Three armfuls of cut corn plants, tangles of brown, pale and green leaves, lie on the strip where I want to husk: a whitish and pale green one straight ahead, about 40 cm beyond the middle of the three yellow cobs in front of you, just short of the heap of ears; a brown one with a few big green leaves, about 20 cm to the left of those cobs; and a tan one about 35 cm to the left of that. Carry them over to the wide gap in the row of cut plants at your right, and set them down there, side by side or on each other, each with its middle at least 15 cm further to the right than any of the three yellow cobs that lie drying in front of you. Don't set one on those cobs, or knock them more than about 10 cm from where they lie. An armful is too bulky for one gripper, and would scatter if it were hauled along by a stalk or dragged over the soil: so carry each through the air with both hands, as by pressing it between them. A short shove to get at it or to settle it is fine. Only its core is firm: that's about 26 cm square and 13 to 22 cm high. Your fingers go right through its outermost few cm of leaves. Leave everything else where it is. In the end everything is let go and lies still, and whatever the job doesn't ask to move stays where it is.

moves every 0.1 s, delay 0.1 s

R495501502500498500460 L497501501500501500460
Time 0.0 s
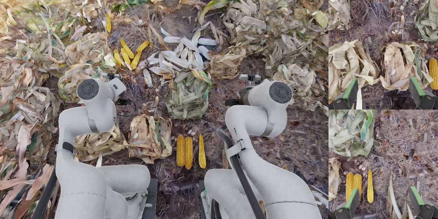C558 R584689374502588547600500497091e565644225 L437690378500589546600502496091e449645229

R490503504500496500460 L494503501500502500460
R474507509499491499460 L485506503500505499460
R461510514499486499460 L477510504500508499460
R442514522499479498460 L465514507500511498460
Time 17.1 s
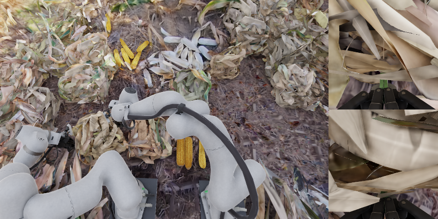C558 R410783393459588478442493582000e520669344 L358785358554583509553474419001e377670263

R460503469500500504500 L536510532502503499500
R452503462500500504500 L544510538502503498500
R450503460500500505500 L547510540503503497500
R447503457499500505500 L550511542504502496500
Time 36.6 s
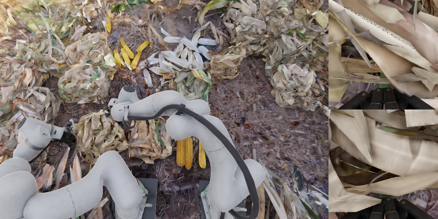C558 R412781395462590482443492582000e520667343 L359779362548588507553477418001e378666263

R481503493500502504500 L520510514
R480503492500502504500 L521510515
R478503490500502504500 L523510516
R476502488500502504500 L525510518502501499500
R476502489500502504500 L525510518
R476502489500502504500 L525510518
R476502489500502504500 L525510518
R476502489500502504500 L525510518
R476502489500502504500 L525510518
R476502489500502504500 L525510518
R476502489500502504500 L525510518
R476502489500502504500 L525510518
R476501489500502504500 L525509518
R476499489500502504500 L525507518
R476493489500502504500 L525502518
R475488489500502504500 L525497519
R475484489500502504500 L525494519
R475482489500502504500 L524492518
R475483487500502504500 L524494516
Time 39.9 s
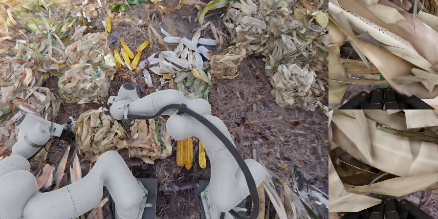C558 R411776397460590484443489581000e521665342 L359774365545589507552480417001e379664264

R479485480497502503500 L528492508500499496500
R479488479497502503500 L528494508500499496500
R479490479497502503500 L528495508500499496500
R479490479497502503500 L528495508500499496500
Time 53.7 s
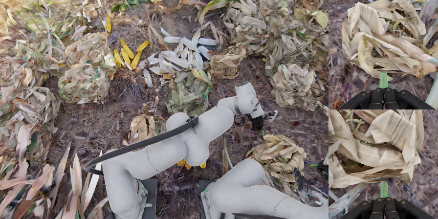C558 R697754321471587540559483579000e618648246 L638748368548573452438490423001e516672325

R481442544497499494500 L434467552502493504500
R469456554498498495500 L426479555503493504500
R460466560498497495500e481477514 L418488558505493503500
R458472563499497494500e485481513 L414492559506493503500
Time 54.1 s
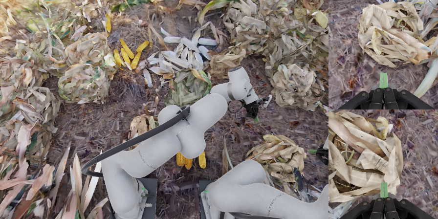C558 R686741339467586540554482582000e614642249 L625737384551574457442493419001e510662328

R459474565500498493500 L412493559507493502500
R460476567501499493500 L412492559507493502500
R461477567501499493500 L412492558508492502500
R461478569501498493500 L413493557508492502500e462466506
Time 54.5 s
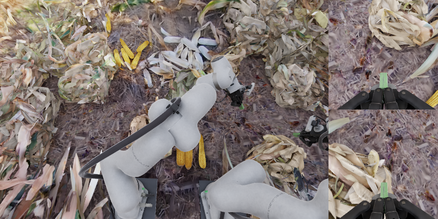C558 R669735360464584540549480585000e613640253 L606732403555576465447499415001e502654330

R460479570501498493500e500489524 L412494554508492502500e462467505
R458480570502498493500e502491526 L411495551508492502500
R456481570503498493500 L410495548509492502500
R455481570504497494500 L410496545509492502500
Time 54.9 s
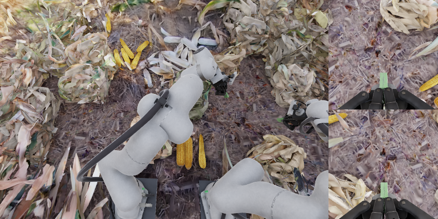C558 R652732382462584539542478588000e616639260 L585728421558577475454507412001e494648333

R453481569505497495500 L407498543509491502500
R451481568505497495500 L405499541509491503500
R449482568505497495500 L402500538509491503500
R447483567506496495500 L401500536509491503500e462476497
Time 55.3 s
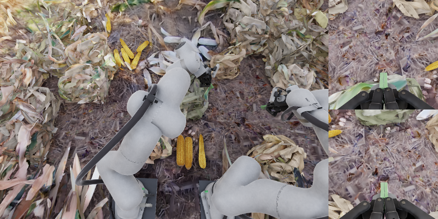C558 R633729401458582540536475590000e619638270 L563726436561578487461515409001e486643335

R446484566506496495500e504497542 L400501533510490503500e461476496
R445486566506496495500 L398501531510490503500
R445487565506496496500 L398502526510490502500
R444486566507496496500 L398503523510491503500
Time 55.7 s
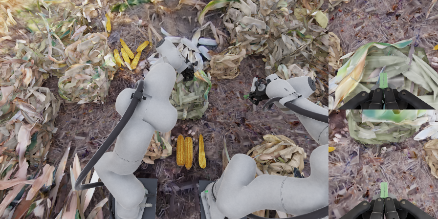C558 R611729418454580538527472592000e622639282 L537725450562579501470525408001e478639336

R445484567508495497500 L399504521509490503500
R445483567508495497500 L400504520509490503500
R453482562508496498500 L411503517508490502500
R460481557508498499500e499510542 L422503514508491501500
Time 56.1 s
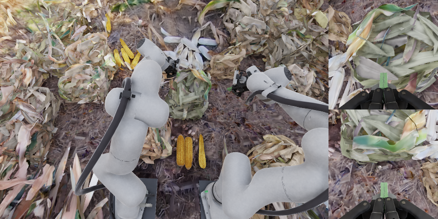C558 R590730434450579536519469593000e623640296 L511724460560579513477533408001e471636336

R476480547508500499500e500510530 L441504508506493501500
R488480539507501499500 L456504504504495501500
R502481530507502498500 L471504499502496501500e486493496
R510481524506503497500 L479504497501497501500e488494495
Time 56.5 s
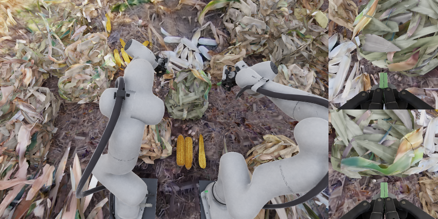C558 R580729441447577536516468593000e622642305 L499724464560578520481537409001e467636337

R513481521506503496500 L484504496501497501500
R513480520506503496500 L485504494
R512480519506503496500 L485504494
R512480519506503496500 L484504493
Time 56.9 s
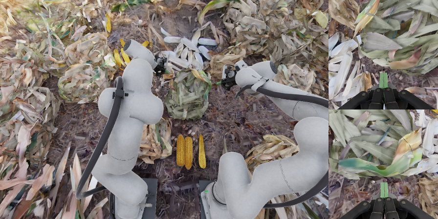C558 R581729442448577537516466593000e623643306 L499724464560577521482538409001e466635337

R509483516505503497500 L485504493
R504487510503502498500 L489502494
R500492505 L494501496
R499497501 L498500498
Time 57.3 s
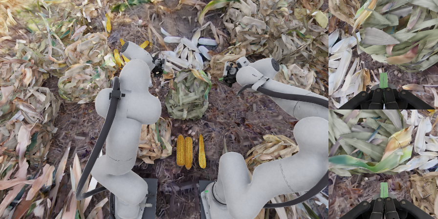C558 R583725446451577541518462591000e623643306 L495725463559578522484538409001e465634336

hold
R500501498 L501502501
R500501498 L501502502
R500501498 L500502502
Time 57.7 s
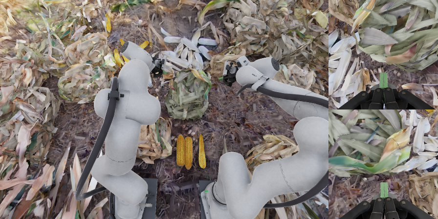C558 R583724447451577541518462591000e622643306 L495725462559578522483538409001e464634336

R500501498 L500501502
R500501498 L500501502
R500501498 L500501502
R500501498 L500501502
R500501498 L500501502
R500501498 L500501502
R500501498 L500501502
R500501498 L500501502
L500501502
L500500502
L500500502
hold
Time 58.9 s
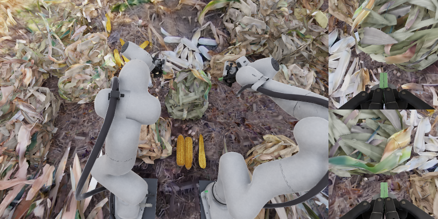C558 R583725446451577541518462591000e623643306 L495725462559578522483538409001e464634336

hold
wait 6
R500505501 L501503499
R499510501 L502507499
R498524502 L503518499
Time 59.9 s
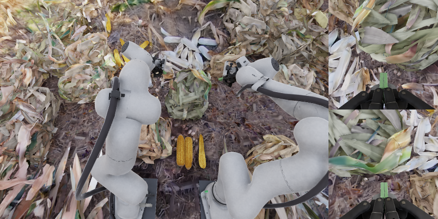C558 R583725446451577541518462591000e623643306 L495726463558578522483538409001e465635337

R497537503 L505528499
R494556505501499500500 L508543499
R491568507 L511553500
R488577509503497501500 L513560499503500499500
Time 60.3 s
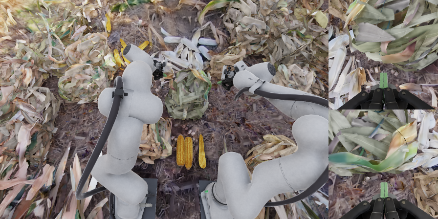C558 R582737445453578541519463591000e623646310 L496736462557580520483536408001e467638339

R486581510503497501500 L514563499504500498500
R483573510503496501500 L516556499504500498500
R480564511503497501500e513544535 L517548498504500498500
R476544512502497501500e507534529 L520532498503500498500e500510510
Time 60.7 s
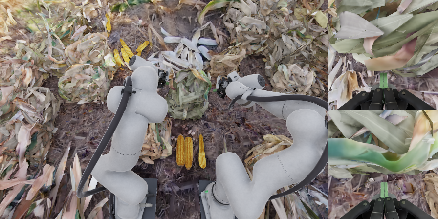C558 R579758446452577541518462591000e626653319 L501754461557580521483536408001e471643344

R474528513502498501500 L524519498503500498500e498505506
R473515514 L527509498503500497500
R473509514 L528503498503500497500
R473507514 L527503498503499497500
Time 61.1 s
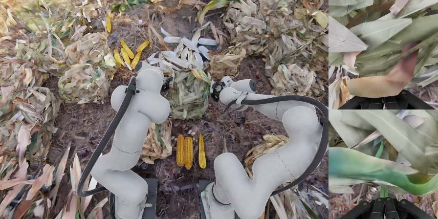C558 R570763447450576542517461591000e627658324 L508760460556580521482537409001e473646346

R473507513 L529503498502499497500
R467503511 L535501495501499496500
R461499510 L542499492501500495500
R460487509 L543487491500501495500
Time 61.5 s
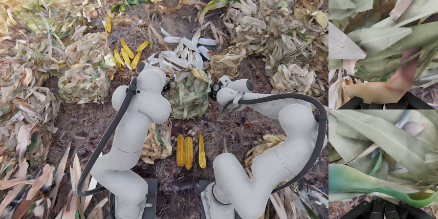C558 R570764449453577543518460590000e624657326 L508760462554581525483539410001e474646346

R459475508500497501500 L544476489499501494500
R459472506500496502500 L544472487499502493500
R459471504499496503500 L544469486498503493500
R459478502499495504500 L544473483498504493500
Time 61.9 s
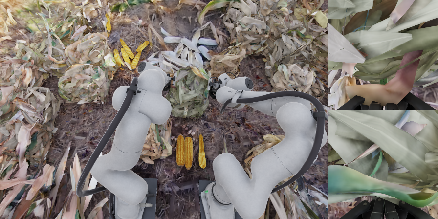C558 R570759451456578545519459589000e622655326 L508757463552581527485540410001e474645345

R459485500498495505500 L544479482498505493500e497488489
R459491499498495505500 L544484480498505493500e497490491
R458494498498495505500 L544486480497505493500
R458494498498495505500 L543487480497505493500
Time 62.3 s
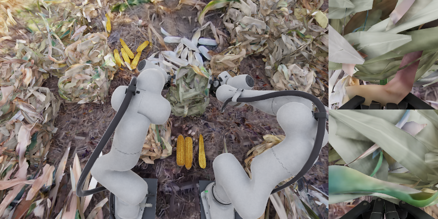C558 R570757452456578545518459589000e621653326 L508755464552581528485540410001e474644344

R458494499498495505500 L543486480498505493500
R458494499498495505500 L543486481498505493500
R458494499498495505500 L543486481498505493500
R458490499498495505500 L543482481498505493500
R459487499498495505500 L543478481498505493500
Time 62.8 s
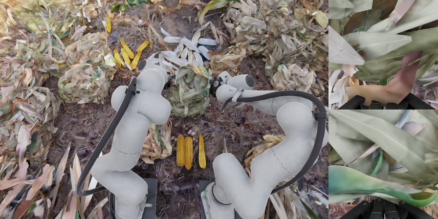C558 R570757452456578545518459589000e621653325 L508755464552581527485540410001e474644344

R465478500498495505500 L547470482498505492500
R471471502498495504500 L552463484498504491500
R485464505498495503500 L564457486498504490500
R497460509498494502500 L574453488498504490500
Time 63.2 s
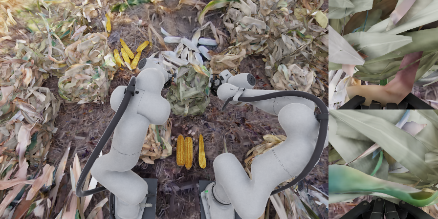C558 R572752452456578545518458589000e622651323 L510750464552580528486541410001e474643343

R513463514498494500500 L589457491498504489500
R525468518498493499500 L600462494498504488500
R535476521499492499500 L610472496498503488500
R539483524499492499500 L614482499498502488500
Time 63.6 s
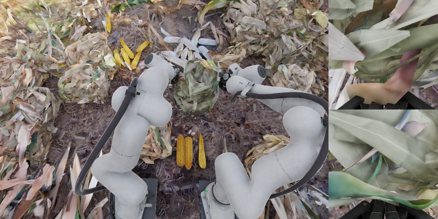C558 R589743455461581544516459590000e623649318 L527741465557577528488541410001e476643342

R543492525500491499500 L618493502499501488500
R544500527500491499500e520536515 L620502504499501488500
R546508528501491499500e522544519 L621507505499500487500e531544521
R546514529501491500500 L622509505500500486500e531551522
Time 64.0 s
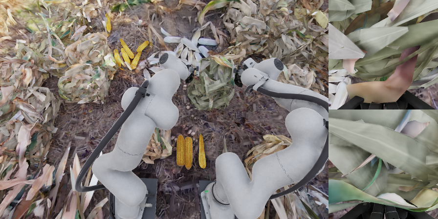C558 R615740458468585543511458590000e626652317 L552742466560575528491542409001e484650344

R542521529501491502500 L618511506500500486500
R537526529500491502500 L613512507500500487500
R526534530500492503500 L601517508500500488500
R517541530499492503500 L592521509501500489500
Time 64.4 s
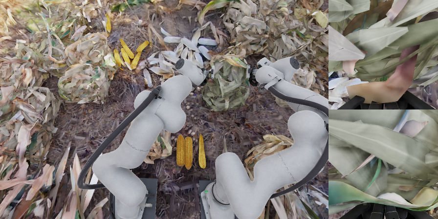C558 R639744461472586543507457590000e631662320 L577750467564571529495542409001e492664348

R501546527499492504500 L576523509501501490500
R488549524499492505500e503552531 L563523508501501491500
R475546520498492506500e501545526 L549517506501501491500
R467543516498492506500 L541511503501501491500
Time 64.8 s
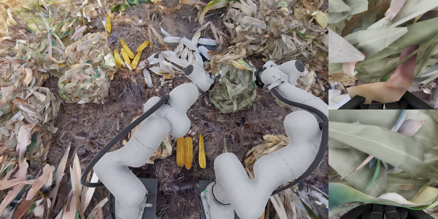C558 R650754465473586544506456590000e634672324 L588763469565570530496542409001e498680351

R462540513498493507500 L536506500500502491500
R460537510498493506500 L534503498500502491500
R458533509498493506500 L532499497500502491500
R456531509498492505500 L530500496499502491500
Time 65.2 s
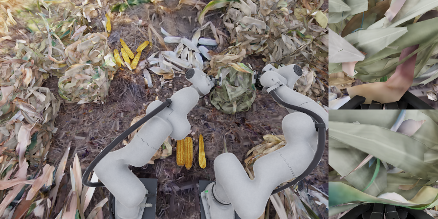C558 R652761466472585544506456590000e635678326 L590768471565570531496543410001e499688353

R454527510498492505500 L529498495499501491500
R453523510498492505500 L528496494499501492500
R452520510498493505500 L527494493499501492500
R452519509498493505500 L527493492499501492500
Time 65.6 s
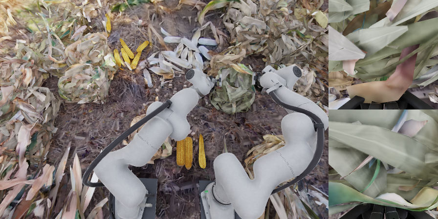C558 R652763466472586544506456590000e635679327 L590770471565569531496544410001e499690353

R452518509498493506500 L527492492498501492500
R452518509498493506500 L527492492498501492500
R452518509498493506500 L527492492498501492500
R452518509498493506500 L527492492499501492500
R452518509498493506500 L527492492499502492500
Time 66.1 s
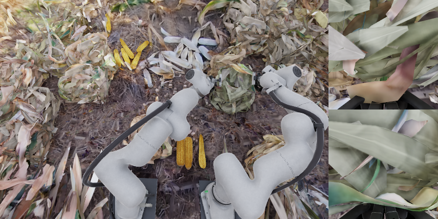C558 R652763466472586544506456590000e635680327 L590770471565569531496544410001e499691353

R452518509498493506500 L527492491499502492500
R455518509498493506500 L525492491499502492500
R458518509498493506500 L522492491499502492500
R465518509498493506500 L514492491499502492500
R473518509498493506500 L507492491499502492500
R484518509498493506500 L494492491499502493500
R496517509498493506500 L481492491499502494500
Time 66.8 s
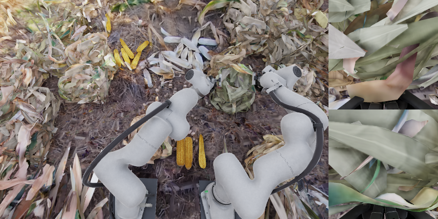C558 R653764466472586543505457590000e635681328 L590770471567568530497544410001e498690354

R507513507499494505500 L469490490499501495500
R519508506499495504500 L460486491499500496500
R521486500500496504500 L461466485498500497500
R519465495500497504500 L467448479
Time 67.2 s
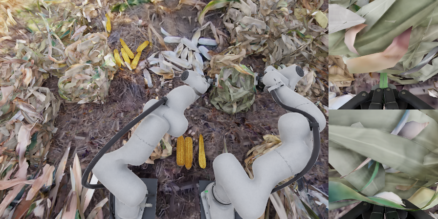C558 R658764466469586541504458590000e634683329 L583769472569566530498544410001e494682354

R508445487499497503500 L472429469498501498500
R499433479498497502500 L475418461497502498500
R482437470495496502500e504459473 L464426454494502499500
R466447463491496502500e502455469 L452438449491502500500
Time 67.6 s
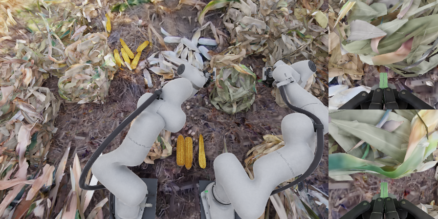C558 R661745464467584543504456590000e635678326 L578747469570565531499544410001e489665351

R445469458487497503500 L431461447487502501500e454422466
R431488455484498502500 L415478446484501502500e450431468
R419502453482499502500 L404490445481502502500
R413508450481499502500 L401495443480502502500
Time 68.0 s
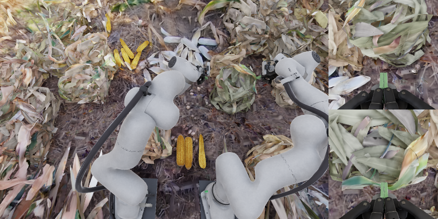C558 R644735456463586534504465593000e634666319 L558738461568569524498534406001e480648344

R412509448480499502500 L402496442480502502500
R414508446480500502500 L405496442481501502500
R417508444481500502500e487469483 L409497441481501502500
R420508443481501502500e488473484 L413497441482501501500
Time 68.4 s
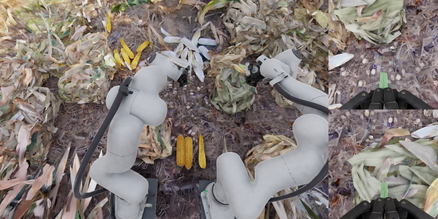C558 R617736445459589519504481598000e631657315 L529739450565575510496516401001e468638339

R422509442482501503500 L416498440482501501500
R424511443482501503500 L417499440483501501500
R425512442483501503500 L420500439484501501500
R425512441483501502500 L422500439484501500500
